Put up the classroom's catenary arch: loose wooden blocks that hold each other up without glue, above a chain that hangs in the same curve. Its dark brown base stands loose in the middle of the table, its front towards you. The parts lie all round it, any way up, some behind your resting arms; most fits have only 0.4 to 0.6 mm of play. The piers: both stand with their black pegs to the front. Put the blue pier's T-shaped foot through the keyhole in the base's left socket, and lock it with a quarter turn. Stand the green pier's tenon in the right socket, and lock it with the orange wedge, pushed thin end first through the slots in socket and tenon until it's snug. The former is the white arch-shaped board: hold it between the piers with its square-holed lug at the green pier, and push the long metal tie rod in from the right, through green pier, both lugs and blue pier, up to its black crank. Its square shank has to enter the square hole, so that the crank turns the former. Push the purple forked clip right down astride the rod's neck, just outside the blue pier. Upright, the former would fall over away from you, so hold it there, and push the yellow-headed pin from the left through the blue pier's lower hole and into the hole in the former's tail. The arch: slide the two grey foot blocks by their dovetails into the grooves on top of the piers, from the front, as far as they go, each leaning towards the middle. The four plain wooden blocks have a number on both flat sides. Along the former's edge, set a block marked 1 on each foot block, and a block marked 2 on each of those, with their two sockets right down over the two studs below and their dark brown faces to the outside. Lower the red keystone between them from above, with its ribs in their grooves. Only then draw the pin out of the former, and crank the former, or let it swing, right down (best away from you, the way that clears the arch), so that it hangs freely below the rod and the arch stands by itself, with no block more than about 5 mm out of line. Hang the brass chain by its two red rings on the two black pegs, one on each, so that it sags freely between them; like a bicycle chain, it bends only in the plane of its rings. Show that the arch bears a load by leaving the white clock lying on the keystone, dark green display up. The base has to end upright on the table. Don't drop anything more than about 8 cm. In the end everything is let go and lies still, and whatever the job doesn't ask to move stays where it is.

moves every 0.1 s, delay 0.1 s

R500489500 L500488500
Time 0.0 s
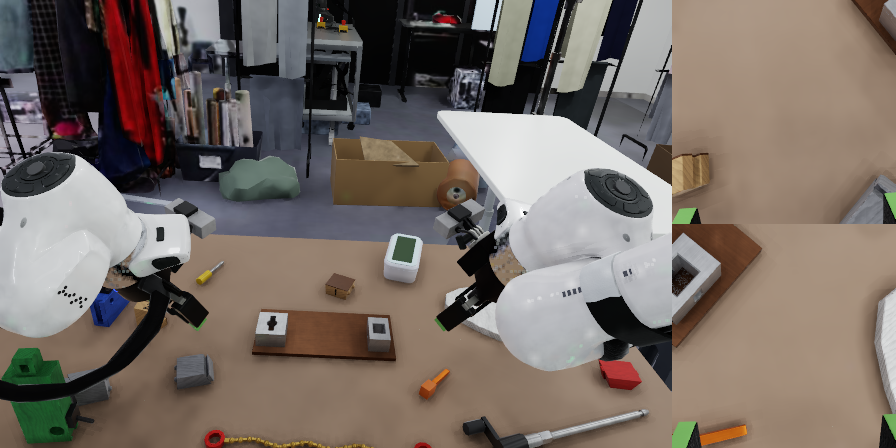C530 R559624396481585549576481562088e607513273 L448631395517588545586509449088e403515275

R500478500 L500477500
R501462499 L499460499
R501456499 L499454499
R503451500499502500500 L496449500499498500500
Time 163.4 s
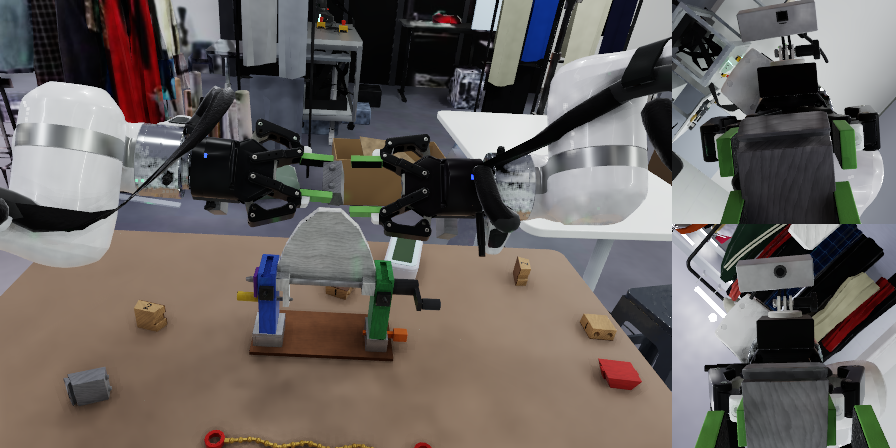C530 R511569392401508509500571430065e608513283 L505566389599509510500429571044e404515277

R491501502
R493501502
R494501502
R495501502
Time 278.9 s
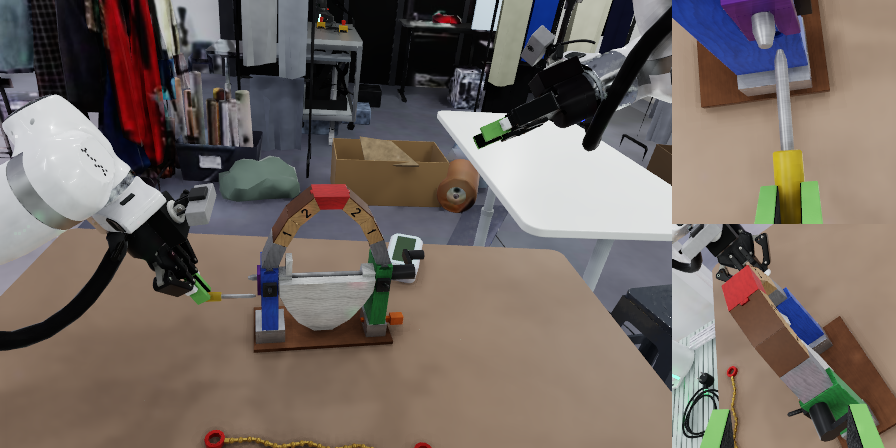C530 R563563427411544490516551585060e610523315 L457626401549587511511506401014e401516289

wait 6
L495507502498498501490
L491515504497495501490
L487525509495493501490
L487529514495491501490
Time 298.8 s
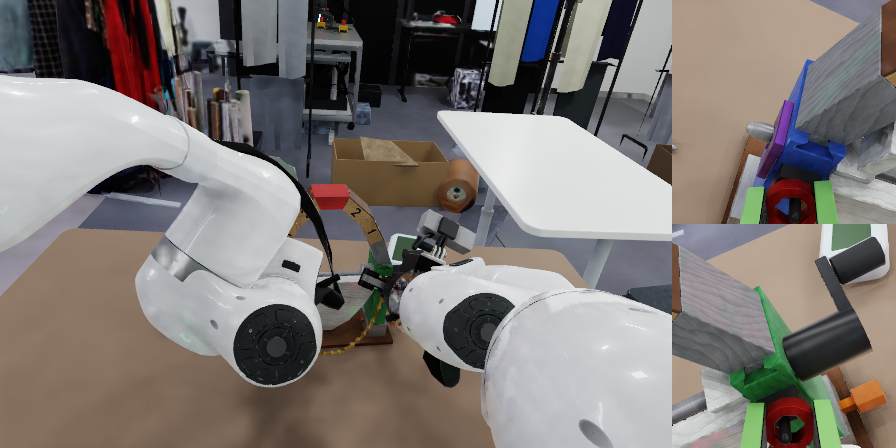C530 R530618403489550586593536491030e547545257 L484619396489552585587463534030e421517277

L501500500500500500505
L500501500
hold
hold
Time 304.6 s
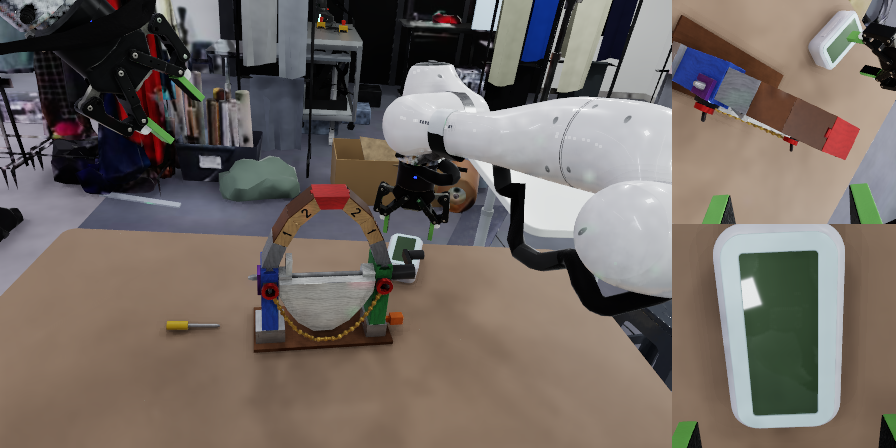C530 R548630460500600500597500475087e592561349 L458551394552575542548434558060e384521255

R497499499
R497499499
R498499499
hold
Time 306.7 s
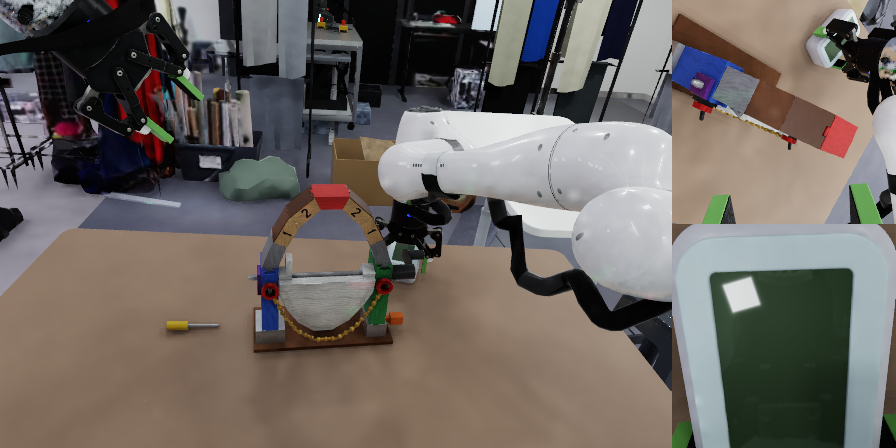C530 R547649459500600499597500475087e593563350 L458551394552574542548434557060e384521255

R499504502
R499504502
R500502502501500499460
R500500501501500499460
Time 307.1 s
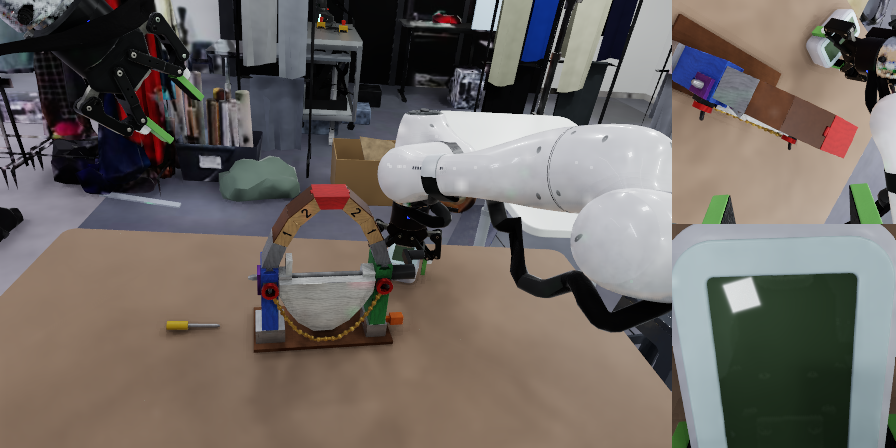C530 R547651459500600499597500476086e593564351 L458551394552574542548434557060e384521255

R499500501500500500460
R500500501500500500460
R500500501500500500460
R500500501500500500460
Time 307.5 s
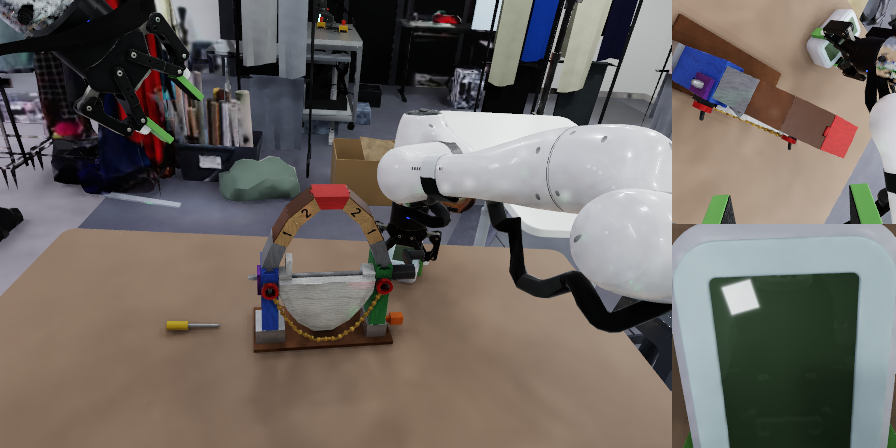C530 R547651459500600500597500476074e593564351 L458551394552574542548434557060e384521255

R500500501500500500460
R500489500
R499477500
R499461498501501499490
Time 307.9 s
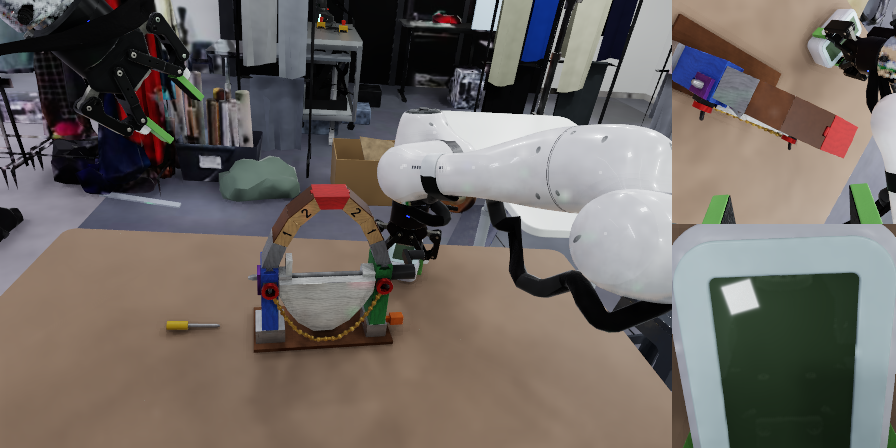C530 R547649460500600500597500475074e593563350 L458551394552574542548434557060e384521255

R499454495
R498450490502503496490
R497449486503505494490
R496449483504506492490
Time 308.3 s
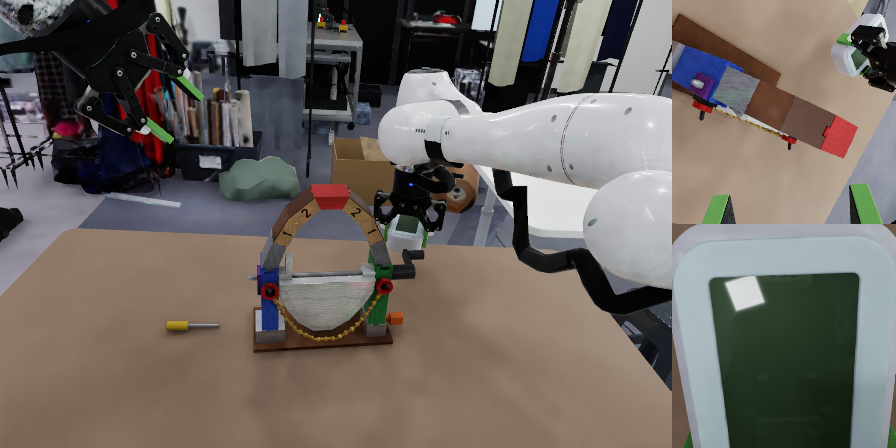C530 R547629458504600502596497473074e592556346 L458551394552574542548434557060e384521255

R496450481504506492490
R498451481504505490490
R496451480504504489490
R491452477501497493490
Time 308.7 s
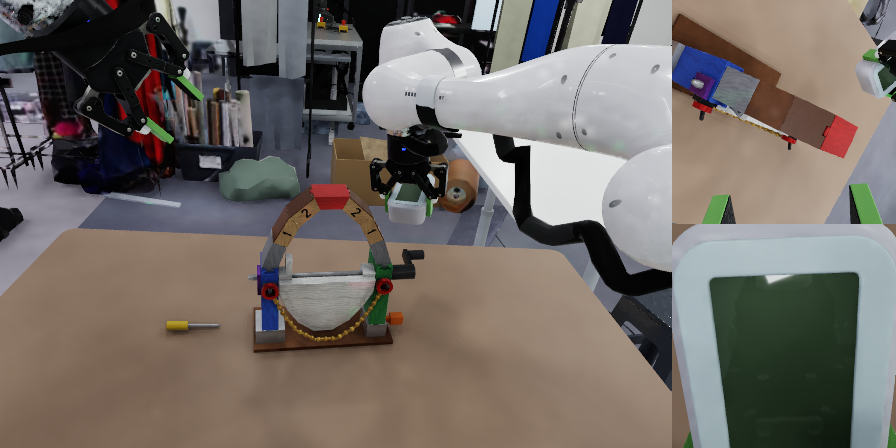C530 R545608450517598507593487465074e588546339 L458551394552574542548434557060e384521255

R489454476498491499490
R487457474496489503490
R483460470496488504490
R475465466497488504490e497483481
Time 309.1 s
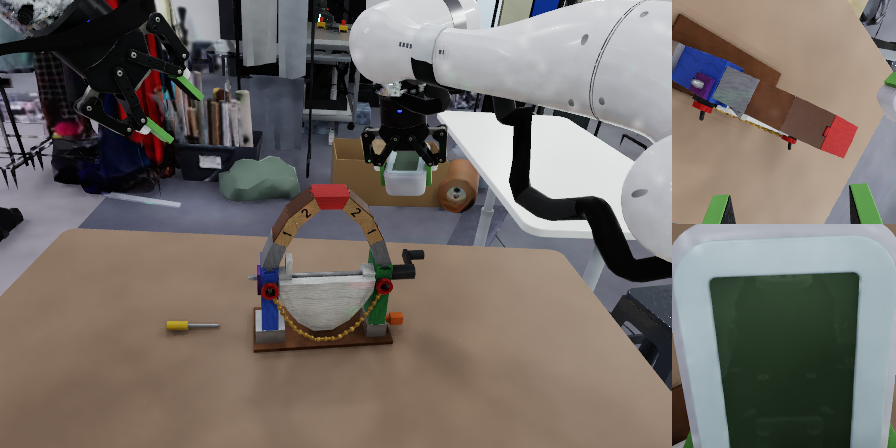C530 R539589440517598507596485478074e586540333 L458551394552574542548434557060e384521255

R473468465497489504490
R475477469497492504490
R479484474497493503490
R481488478498493503490
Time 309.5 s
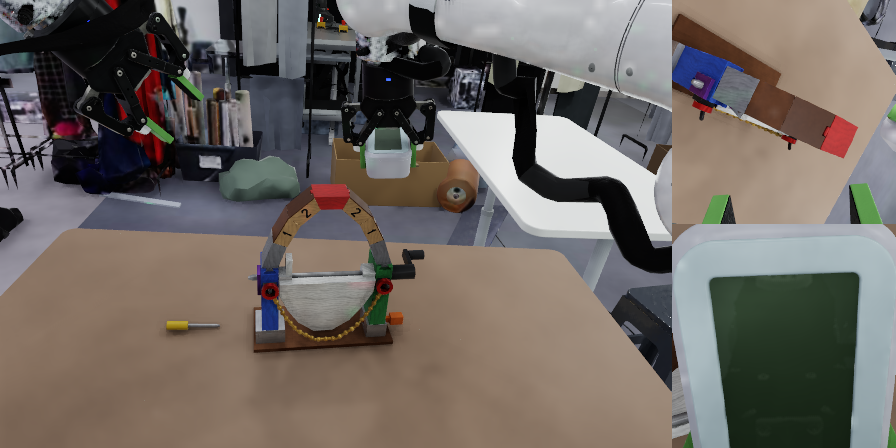C530 R528577426511599505599490493074e585534326 L458551394552574542548434557060e384521255

R488492485499497502490
R487491483499497502490
R483492480498495503490
R476488473498493503490
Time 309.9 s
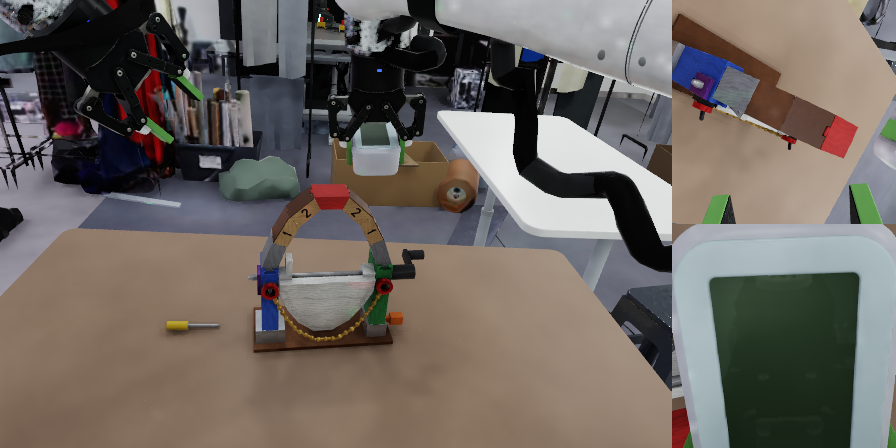C530 R521573419507600504600493500074e584532324 L458551394552574542548434557060e384521255

R487491483499496501490
R487495485498497502490
R485497484498496503490
R480494479498495503490
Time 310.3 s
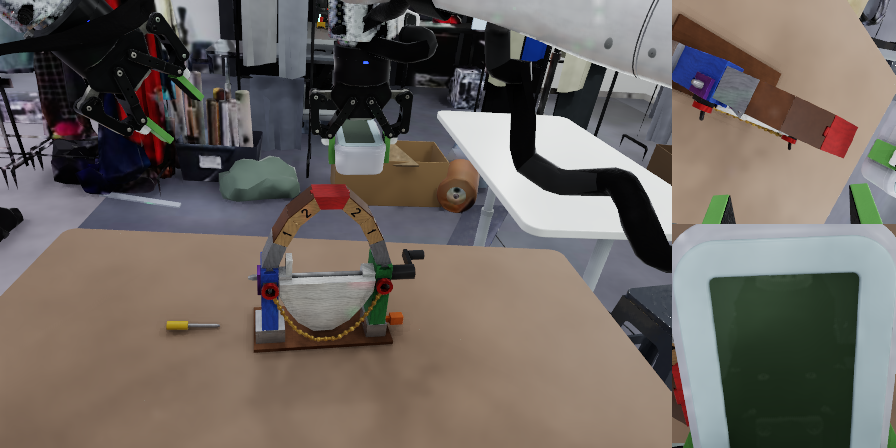C530 R514570411504600502600496507074e584531321 L458551394552574542548434557060e384521255

R485494482499496502490
R493498491
R497505496
R497509497500499500490
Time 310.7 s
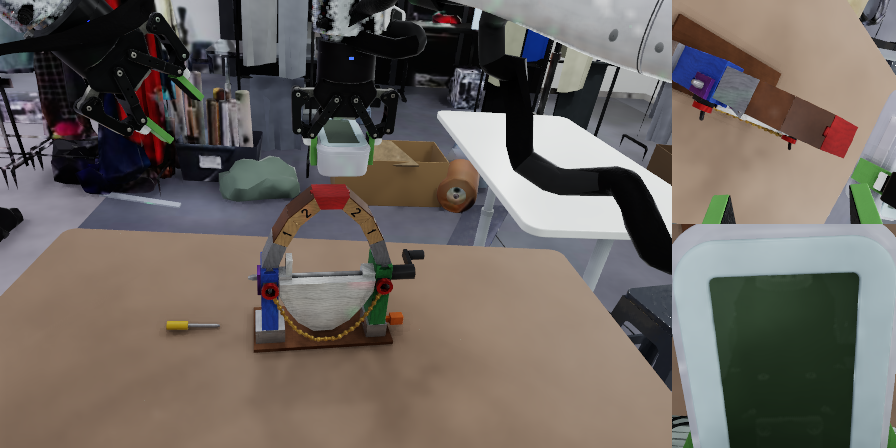C530 R509568406501600500599499512074e583529319 L458551394552574542548434557060e384521255

R496510496
R497507497
R499505497500499501490
R498506497
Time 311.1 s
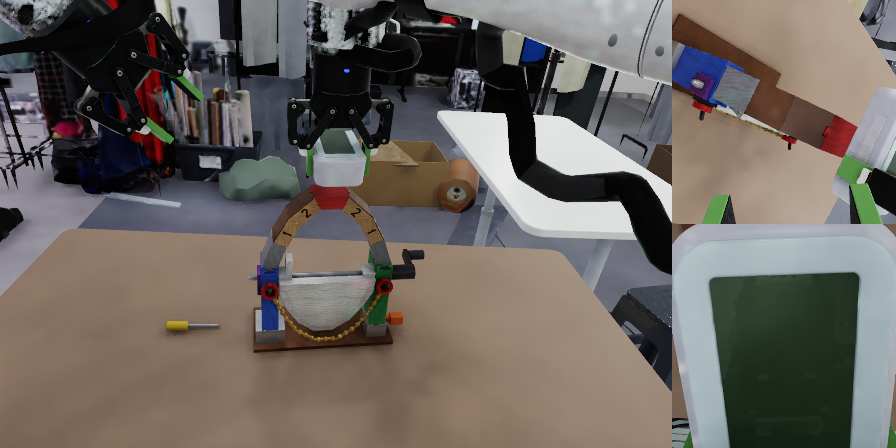C530 R508572404501600500599499513074e584529318 L458551394552574542548434557060e384521255

R498507497
R498506497
R499503498
hold
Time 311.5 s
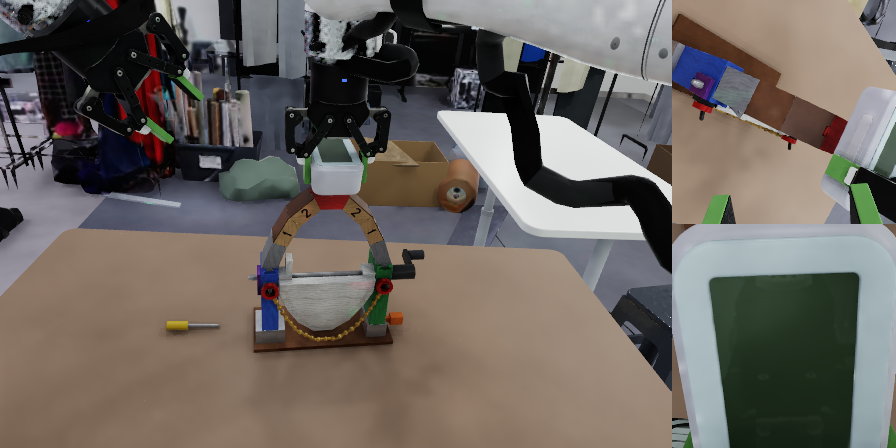C530 R507575403501600500599499514074e584528317 L458551394552574542548434557060e384521255

hold
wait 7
R500504499
R500508499
R501507499
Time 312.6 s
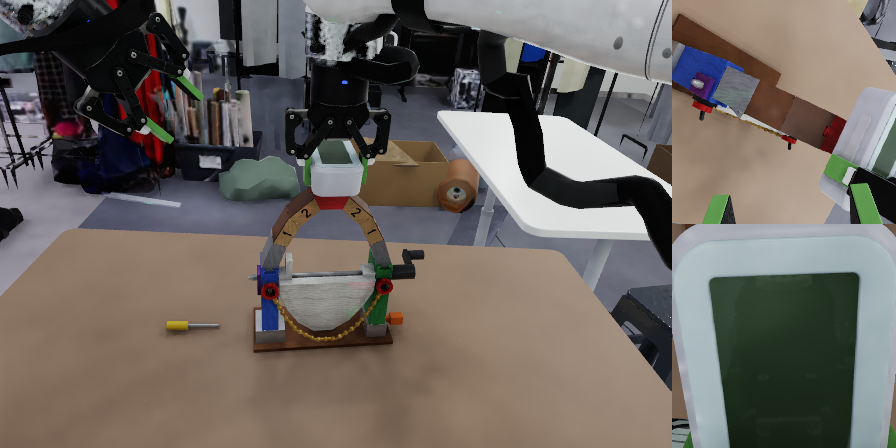C530 R507575403501600500599499514074e585527316 L458551394552574542548434557060e384521255

R501505500
R500505500
R499506500
R500506500
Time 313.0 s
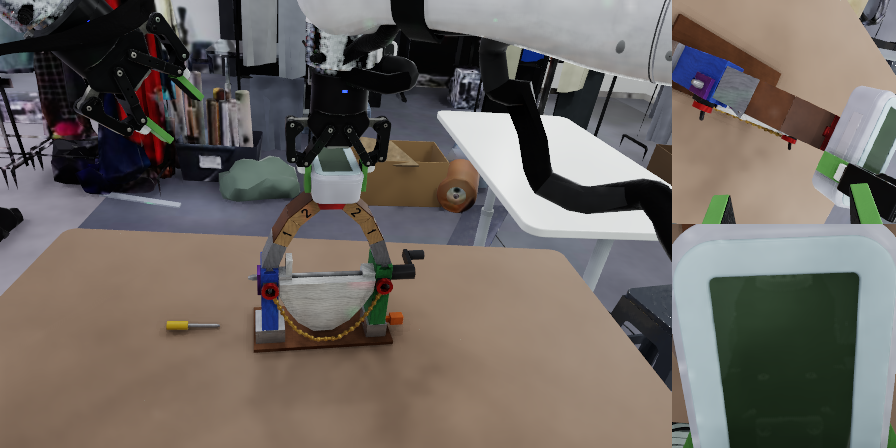C530 R507578403501600500599499514074e586527316 L458551394552574542548434557060e384521255

R501502500
R500502500
R499502500
R500502500
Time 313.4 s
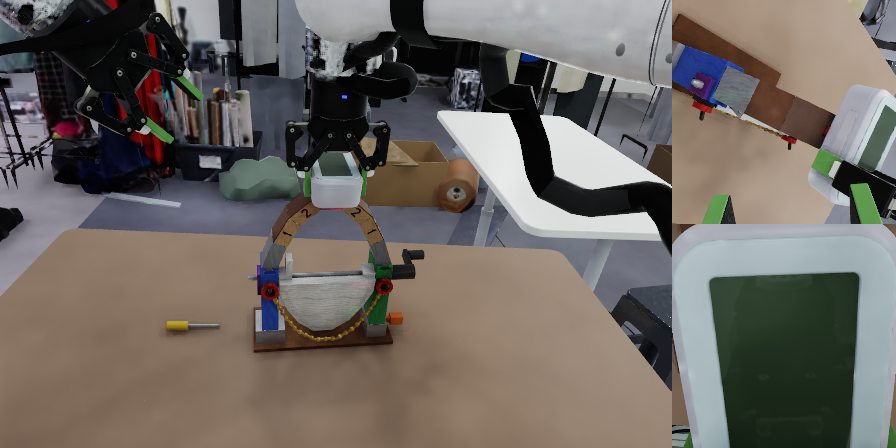C530 R507579403501600500599499514074e586526315 L458551394552574542548434557060e384521255

hold
hold
hold
hold
R500501500500500500514
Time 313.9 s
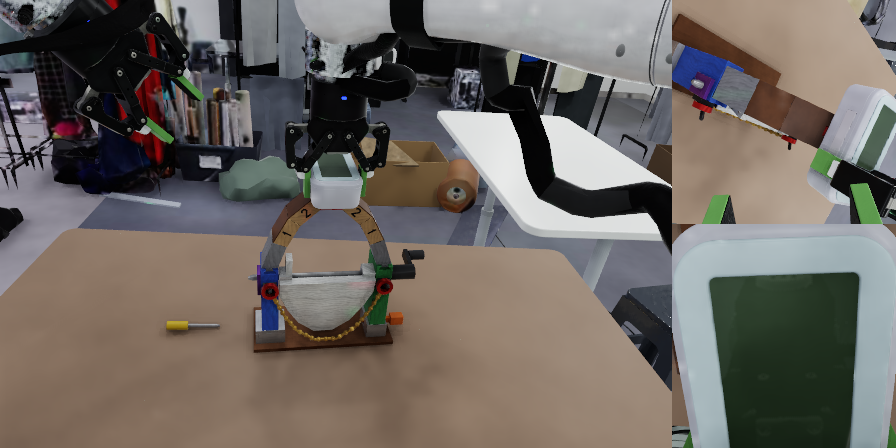C530 R507580403501600500599499514074e586526315 L458551394552574542548434557060e384521255

R500500500500500500509
R500500500500500500509
hold
hold
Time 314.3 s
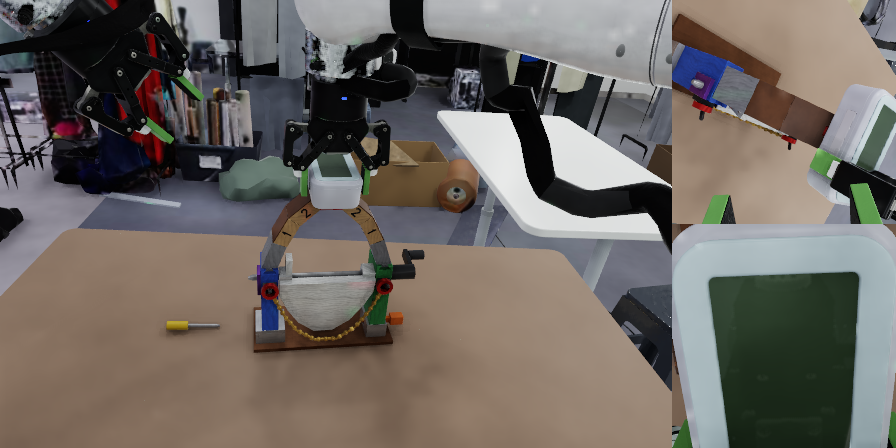C530 R507580403501600500599499514083e586526315 L458551394552574542548434557060e384521255

hold
R500495500
R500490500
R500479499
R499472499
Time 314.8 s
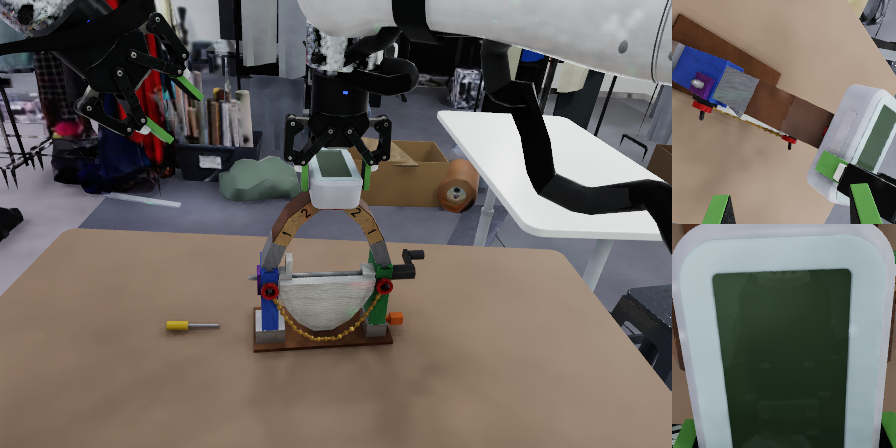C530 R507577403500600500599500514083e586526316 L458551394552574542548434557060e384521255

R501469499
R502471499
R508469491
R513465483
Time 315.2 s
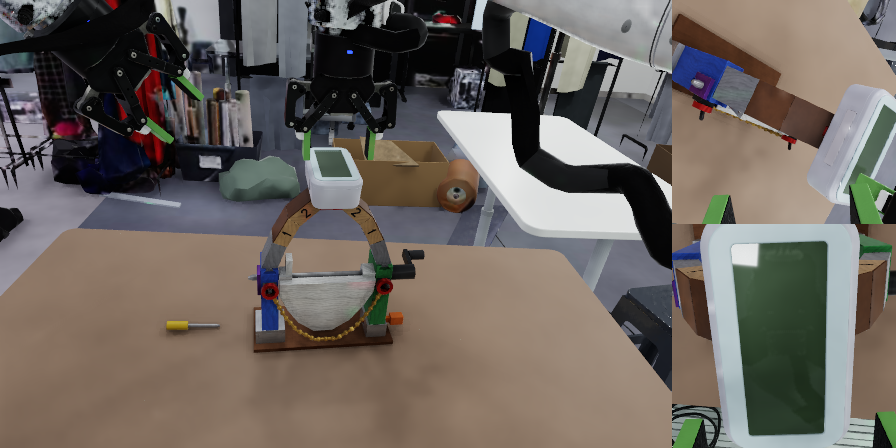C530 R508564402500600500599500514083e584528317 L458551394552574542548434557060e384521255

R515468481
R512473484
R506490494
R502498499
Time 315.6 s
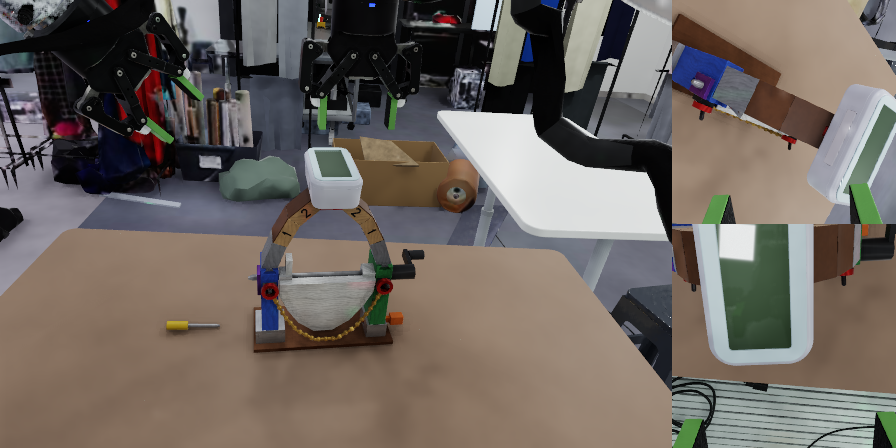C530 R513552395501600501599499514083e585525313 L458551394552574542548434557060e384521255

R500502501
hold
hold
hold
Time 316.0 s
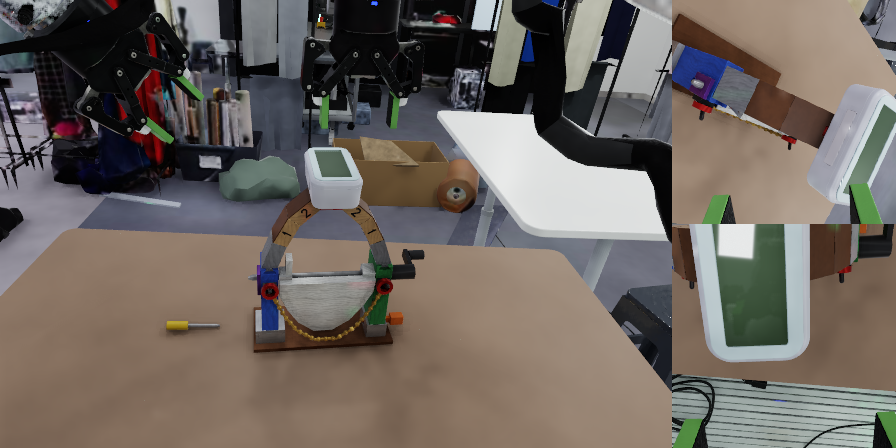C530 R513552395501600500599499514083e585525313 L458551394552574542548434557060e384521255

hold
hold
hold
hold
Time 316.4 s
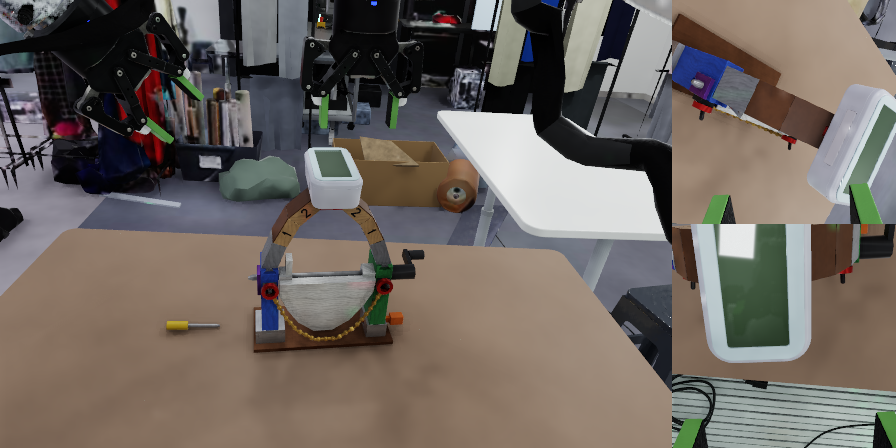C530 R513552395500600500599500514083e585526314 L458551394552574542548434557060e384521255

hold
hold
hold
hold
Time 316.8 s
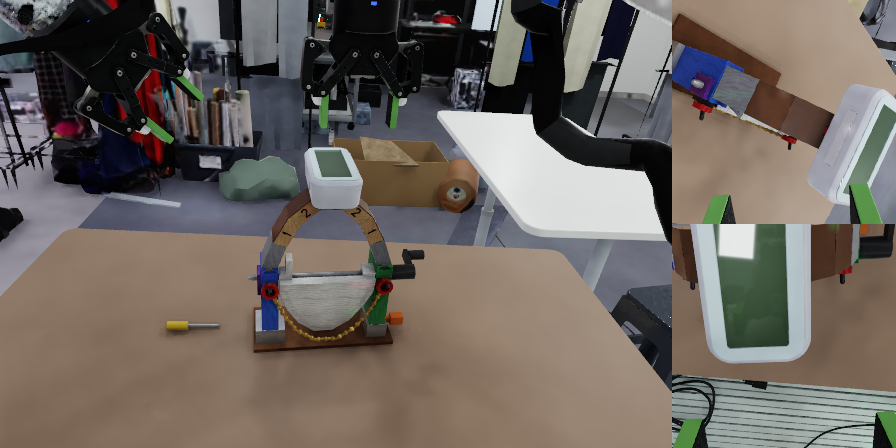C530 R513552396501600500599499514083e585526314 L458551394552574542548434557060e384521255

hold
hold
hold
hold
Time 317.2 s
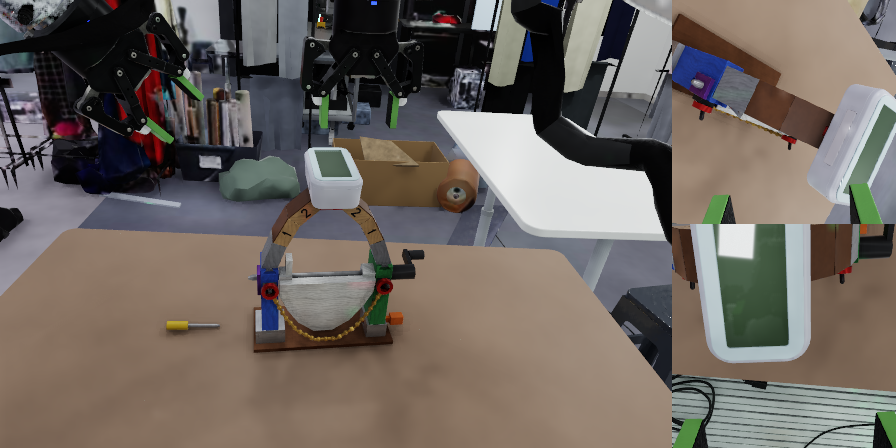C530 R513552396501600500599499514083e585526314 L458551394552574542548434557060e384521255

done
